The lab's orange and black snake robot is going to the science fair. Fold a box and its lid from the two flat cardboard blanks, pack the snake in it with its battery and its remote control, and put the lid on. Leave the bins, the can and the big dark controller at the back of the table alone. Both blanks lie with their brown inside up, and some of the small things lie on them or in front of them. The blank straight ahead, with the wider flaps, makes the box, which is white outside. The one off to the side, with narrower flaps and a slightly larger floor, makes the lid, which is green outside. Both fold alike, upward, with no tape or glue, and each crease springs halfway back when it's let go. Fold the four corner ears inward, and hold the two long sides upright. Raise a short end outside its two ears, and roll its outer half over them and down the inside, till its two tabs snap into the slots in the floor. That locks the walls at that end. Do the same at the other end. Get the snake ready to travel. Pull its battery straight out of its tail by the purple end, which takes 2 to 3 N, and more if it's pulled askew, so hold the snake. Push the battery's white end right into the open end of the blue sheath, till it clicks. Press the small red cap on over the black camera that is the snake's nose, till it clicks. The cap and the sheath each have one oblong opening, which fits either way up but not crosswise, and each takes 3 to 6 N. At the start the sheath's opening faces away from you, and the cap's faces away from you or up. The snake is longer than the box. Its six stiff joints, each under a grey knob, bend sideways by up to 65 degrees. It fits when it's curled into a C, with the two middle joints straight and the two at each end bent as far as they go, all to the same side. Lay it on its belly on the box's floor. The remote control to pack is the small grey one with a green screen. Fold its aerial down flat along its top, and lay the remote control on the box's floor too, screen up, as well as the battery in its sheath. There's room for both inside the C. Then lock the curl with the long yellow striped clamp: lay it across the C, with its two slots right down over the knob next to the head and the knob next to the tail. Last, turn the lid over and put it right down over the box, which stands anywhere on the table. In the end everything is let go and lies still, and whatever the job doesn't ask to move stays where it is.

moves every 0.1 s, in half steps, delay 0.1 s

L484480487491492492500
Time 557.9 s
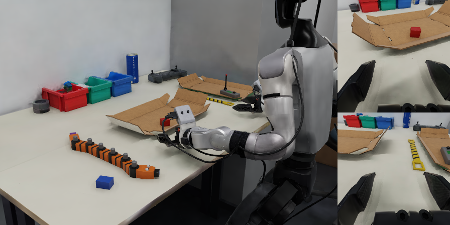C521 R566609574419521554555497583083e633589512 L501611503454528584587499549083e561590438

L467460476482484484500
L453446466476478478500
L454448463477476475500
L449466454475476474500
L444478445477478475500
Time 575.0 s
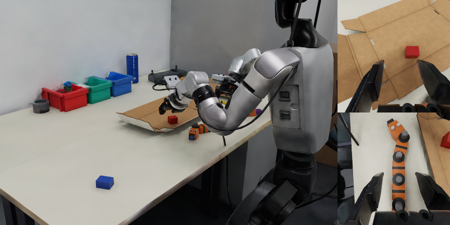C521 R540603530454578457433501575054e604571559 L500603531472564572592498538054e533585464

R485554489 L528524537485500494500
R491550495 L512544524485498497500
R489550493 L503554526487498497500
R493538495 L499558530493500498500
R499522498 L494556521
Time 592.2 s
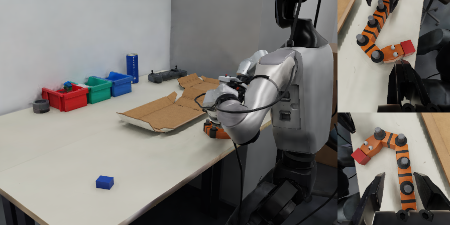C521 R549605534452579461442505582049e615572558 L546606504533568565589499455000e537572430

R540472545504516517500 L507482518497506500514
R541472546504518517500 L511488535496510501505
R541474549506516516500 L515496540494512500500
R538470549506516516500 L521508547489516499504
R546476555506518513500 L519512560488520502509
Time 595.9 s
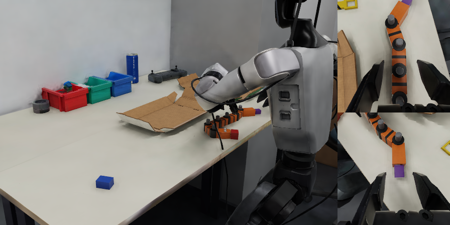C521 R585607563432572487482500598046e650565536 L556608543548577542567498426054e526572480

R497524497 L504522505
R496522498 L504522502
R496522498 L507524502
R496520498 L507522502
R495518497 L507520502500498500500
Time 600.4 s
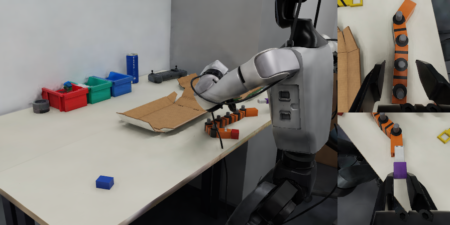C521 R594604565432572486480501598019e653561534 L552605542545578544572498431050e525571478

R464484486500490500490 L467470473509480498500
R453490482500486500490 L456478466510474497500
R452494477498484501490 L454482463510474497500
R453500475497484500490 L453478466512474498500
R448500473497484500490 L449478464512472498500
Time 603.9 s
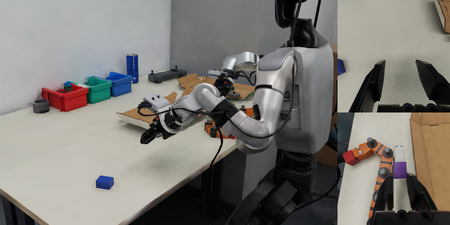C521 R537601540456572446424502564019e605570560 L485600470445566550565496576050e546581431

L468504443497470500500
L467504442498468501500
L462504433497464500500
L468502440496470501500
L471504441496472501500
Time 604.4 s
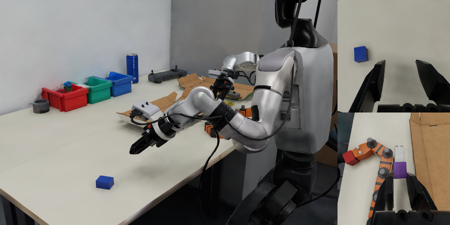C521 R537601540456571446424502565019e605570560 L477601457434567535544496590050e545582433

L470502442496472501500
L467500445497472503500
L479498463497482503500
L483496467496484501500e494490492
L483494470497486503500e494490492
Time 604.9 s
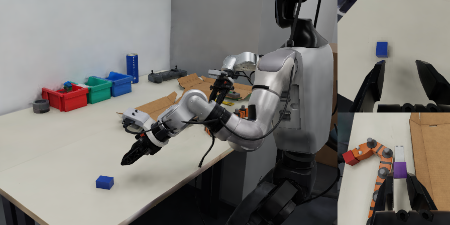C521 R537601540456571446424502565020e605570560 L472603447430568521526497597050e543582435

L484496477500488503500
L486498480498490501500
L487496485497492503500
L489496483497492503500
L487494482497492503500
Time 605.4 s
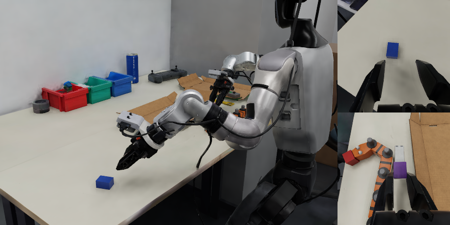C521 R537601540456571446424502565020e605570560 L469603442428568514516497599050e541581435

L487494482497492503500
L489494483497494503500
L491492486495498504500
L494490492
L495490497
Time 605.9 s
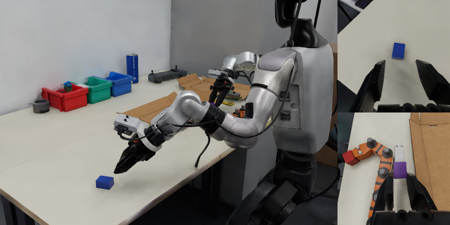C521 R537601540456571446424502565020e605570560 L467604440428569511512497599050e541581435

L497492497
L496492498
L496492498
L497494497
L499496498
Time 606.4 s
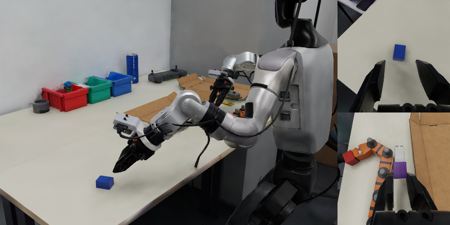C521 R537601540456571446424502565020e605570560 L467603440427568510512498599050e540580435

hold
hold
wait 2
L488520502500506500500
L475542505500512500500
L470558504500516500500
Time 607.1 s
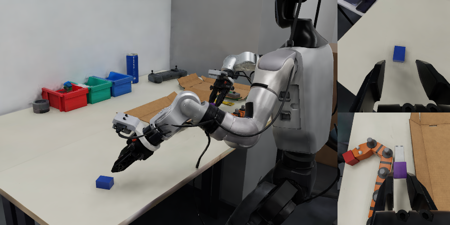C521 R537601540456571446424502565020e605570560 L465605440427567513516499599050e540580435

L470562504500518500500
L475552505500512500500
L481544505500506500500
L491526505
L497514503
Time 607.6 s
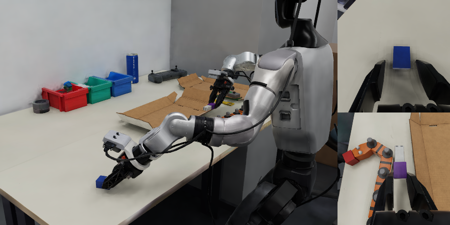C521 R537601540456571446424502565020e605570560 L460616440429568518524500597050e538579435

L501506504502500499460
L501504504503500500460
L501502504503500500465
L500502503503500500475
L500502503502500499475
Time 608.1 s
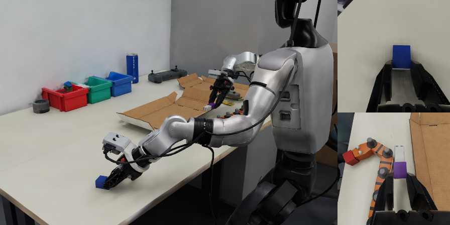C521 R537601540456571446424502565020e605570560 L460616441428567518524500597026e538579436

L501502502502500499475
hold
hold
L510462499502502499490
L520422499502504499490
L530422527500516500490
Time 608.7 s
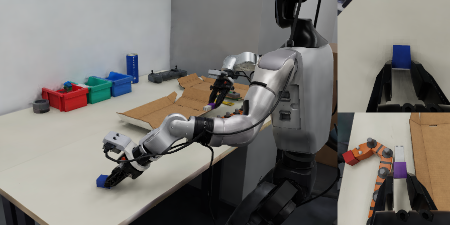C521 R537601540456571446424502565020e605570560 L462614440430569519524499597026e539579435

L533442555503528503490
L529470556501526502490
L530478558501528502490
L535484567501530502490
L534488565501530502490
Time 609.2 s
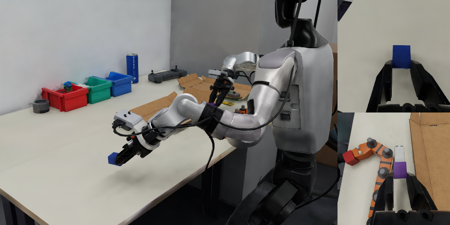C521 R537601540456571446424502565020e605570560 L469604450434568531541499591026e541577431

L534488568501532502490
L538488570501534502490
L536488564500530500490
L536486564501530502490
L538488567500532500490
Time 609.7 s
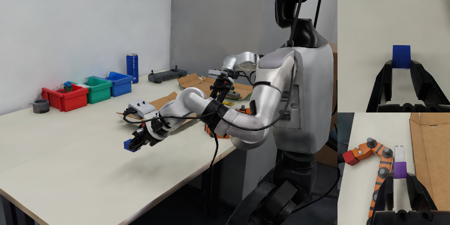C521 R537601540456571446424502565020e605570560 L477602464443568546561498579026e543577430

L534488563500532503490
L536490564500532500490
L538486570501534502490
L534486565501530502490
L537488566501530502490
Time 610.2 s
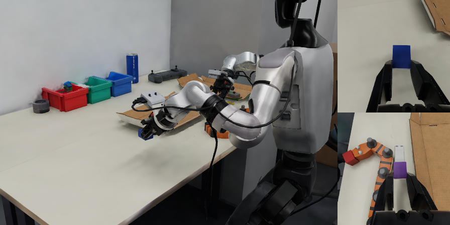C521 R537601540456571446424502565020e605570560 L485600478456568558579498562026e541576430

L538488570501532502490
L534488563501530502490
L537490563500532500490
L540490566500534500490
L536492561500530500490
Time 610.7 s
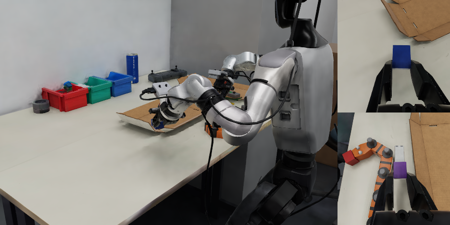C521 R537601540456571446424502565020e605570560 L493598492470568567591499542026e537575433

L540496560502532499490
L543496563502536499490
L532494551500530500490
L534496550500532500490
L541500555502536499490
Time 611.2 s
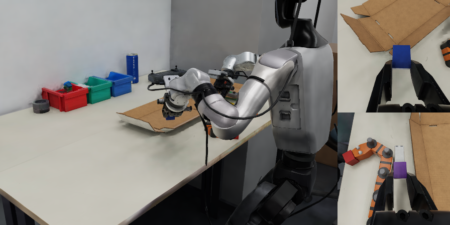C521 R537601540456571446424502565020e605570560 L502597505488568572598498518026e531573438

L546500558503542500490
L545504554501544502490
L544508546501546502490
L542510541501546502490
L539512538501544502490
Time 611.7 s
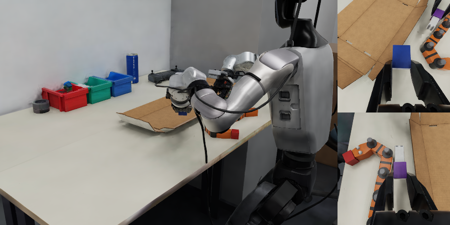C521 R537601540456571446424502565020e605570560 L514598517516568572598497481026e526571444

L541510539501544502490
L525504526503530503490
L522504523503526503490
L522502523503526503490
L523500528503528503490
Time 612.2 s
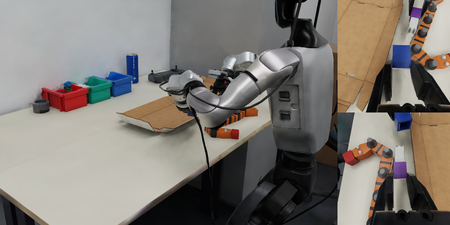C521 R537601540456571446424502565020e605570560 L521600521533568566591497458026e524571449

L513498518503518503490
L509498516503514500490
L509496516504514502490
L508494519504514502490
L510494518504514502490
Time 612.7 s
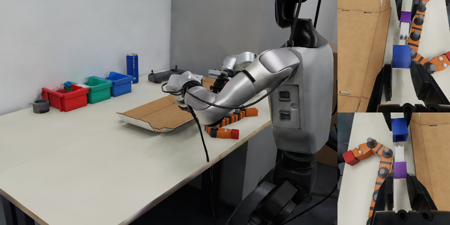C521 R537601540456571446424502565020e605570560 L525602524542568560584496445026e523571454

L510494518504514502490
L509494516504514502490
L506494516504510502490
L500492513504506502490
L498490510
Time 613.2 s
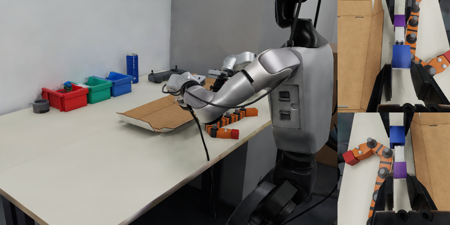C521 R537601540456571446424502565020e605570560 L528603526548568556578496438026e522571457

L496490508
L496488508505500503490
L496488508505500503490
L498488510
L496490508
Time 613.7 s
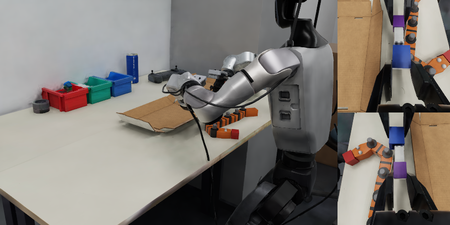C521 R537601540456571446424502565020e605570560 L528602526548568555578496437026e522571457

L497492505
L498496504
hold
hold
hold
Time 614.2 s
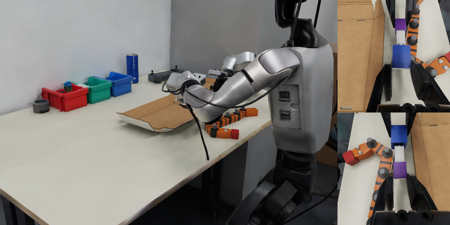C521 R537601540456571446424502565020e605570560 L527601527547568557578498437026e522571457

hold
L499504498
L499506498
L499506498
L500506497
L504506502
L509506505
L511506507
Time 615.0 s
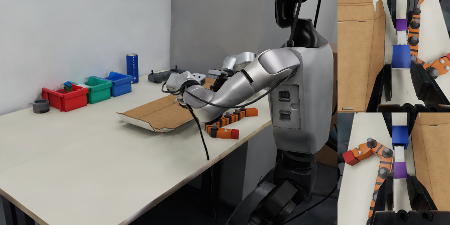C521 R537601540456571446424502565020e605570560 L527602528547567557578499437026e522571458

L511504509
L512502511
L513502513
L509504508
L507504505
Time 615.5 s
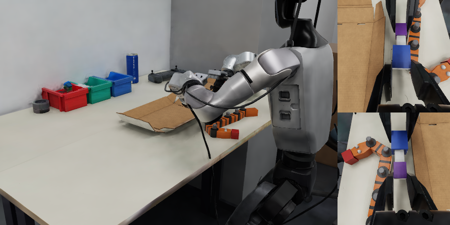C521 R537601540456572447424501565020e605569560 L529602530547567557578498437026e522572460

L503502500
hold
hold
hold
L507502505
L513502513
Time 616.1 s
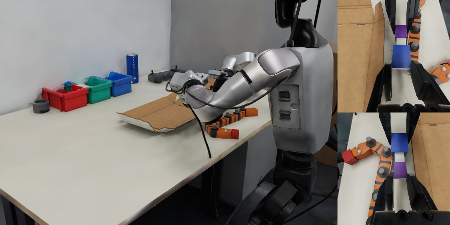C521 R537601540456572446424501565020e605570560 L530602531547567557578498437026e522572460

L512502511
L509502511
L511502509
R496500495 L510502512502502499490
R494500492500496500490 L510502512
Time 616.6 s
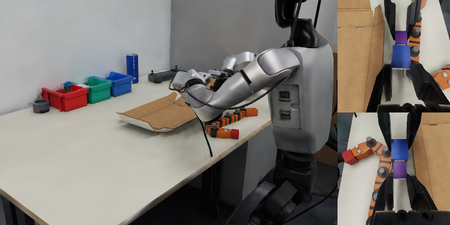C521 R537601540456572446424501565020e605570560 L532602533547567557578498437026e522573462

R491500489 L510502512499504498490
R488498486498492501490 L514500514
R491498486497494503490 L513498513
R493496485497494503490 L515498508503504497490
R493492485498494504490 L515496508506506498490
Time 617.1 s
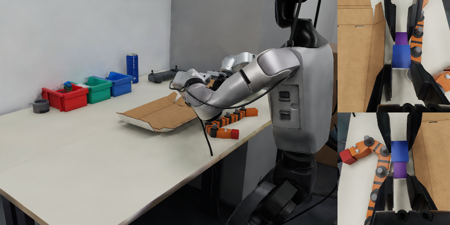C521 R537602541457573447424503565020e604570560 L532603534547569555578497438026e522572464

R494492484498494504490 L515494508506506498490
R494492484498494504490 L515494508506506498490
R494492484498494504490 L515494508506504498490
R494492484498494504490 L515494508506504498490
R494494484498494504490 L515494508506504498490
R494492484498492504490 L515494508505506496490
R494492484498492504490 L515494508505506496490
R499492490498494504490 L508496501505506496490
